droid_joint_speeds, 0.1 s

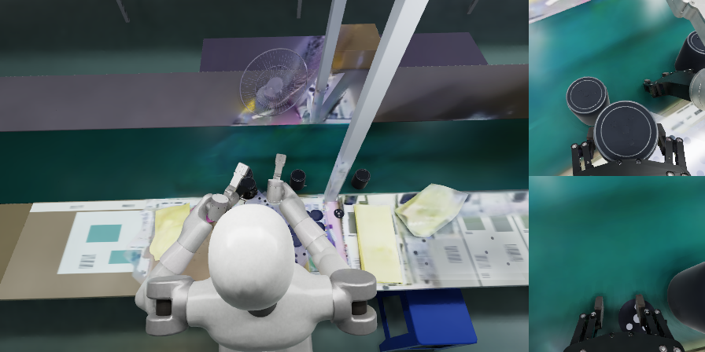R joints 32 1 -37 -63 61 37 -55, 581 -75 12, 59 -9 -80, -15 -99 1, 39. L joints -19 25 37 -105 -44 52 18, 503 64 122, 68 -36 -64, -46 -89 0, 70. Camera -93 -13 1235, 50 0 -86, -1 -100 -1

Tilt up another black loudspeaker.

[-0.02, -0.02, 0.10, -0.19, 0.13, 0.10, -0.26, 0.47, 0.00, 0.00, 0.00, 0.00, 0.00, 0.00, 0.00, 0.23]
